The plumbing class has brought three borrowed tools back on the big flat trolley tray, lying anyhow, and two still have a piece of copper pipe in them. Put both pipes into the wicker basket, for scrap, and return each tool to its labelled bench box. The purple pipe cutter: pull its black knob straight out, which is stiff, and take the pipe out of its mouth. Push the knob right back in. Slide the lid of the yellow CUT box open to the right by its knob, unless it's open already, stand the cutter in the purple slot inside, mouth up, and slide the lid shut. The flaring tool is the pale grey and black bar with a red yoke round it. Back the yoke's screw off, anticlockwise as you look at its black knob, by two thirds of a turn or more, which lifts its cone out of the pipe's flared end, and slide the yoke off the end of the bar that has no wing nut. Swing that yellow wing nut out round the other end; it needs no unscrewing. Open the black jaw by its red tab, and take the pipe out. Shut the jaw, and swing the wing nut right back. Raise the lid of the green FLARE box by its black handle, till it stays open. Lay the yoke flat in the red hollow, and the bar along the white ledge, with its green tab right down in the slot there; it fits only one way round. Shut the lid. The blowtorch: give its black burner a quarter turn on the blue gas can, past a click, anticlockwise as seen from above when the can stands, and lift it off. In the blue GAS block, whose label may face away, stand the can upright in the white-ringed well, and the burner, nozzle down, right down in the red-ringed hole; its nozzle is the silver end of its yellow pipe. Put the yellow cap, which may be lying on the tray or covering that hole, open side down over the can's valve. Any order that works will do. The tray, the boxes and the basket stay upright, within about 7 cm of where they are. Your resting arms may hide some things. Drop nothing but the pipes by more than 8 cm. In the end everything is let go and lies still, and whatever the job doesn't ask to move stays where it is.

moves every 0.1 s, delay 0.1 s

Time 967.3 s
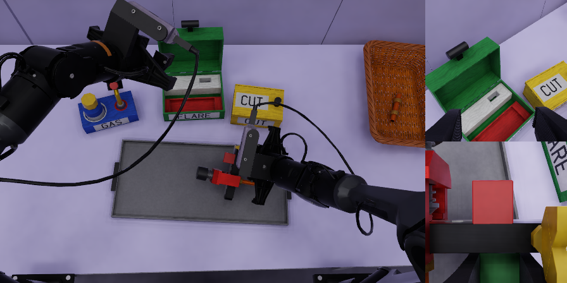C566 R525699322453577544519460590026 L482638350546563562579503438050

R453479505494490526490 L497503466499523498500
R455477506492490525490 L497509465499523498500
R457477505490489524490 L497513465499524499500
R460477504488488522490 L497518465499524499500
R463478502487487520490 L497522465499523498500
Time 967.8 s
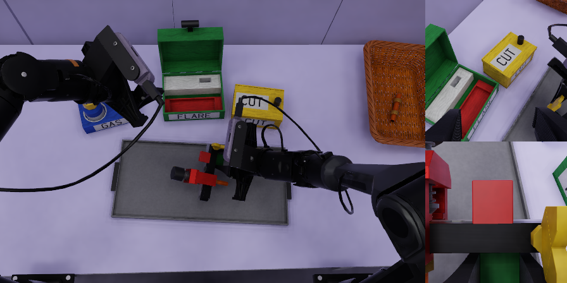C566 R509698322429566527515477596026 L480641335564564543553503416050

R467478501487486517490 L498526466499522498500
R470477500487485515490 L498528468499521498500
R477479500490488512490 L499521477499516498500
R486481500494493509490 L499523478499515498500
R493484500497497506490 L499527479498514498500
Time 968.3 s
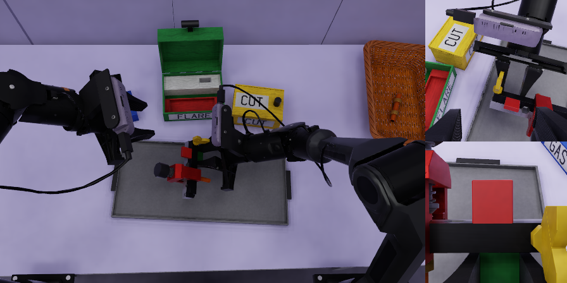C566 R498696322418557503501495600026 L478652322573565522526504403050

R496485502499499505490 L499530479497514498500
R496484504500499505490 L499529483497512498500
R496484504500499506490 L500525487497509498500
R496484504500500506490 L500520490497506497500
R496487503500500505490 L501517492497505497500
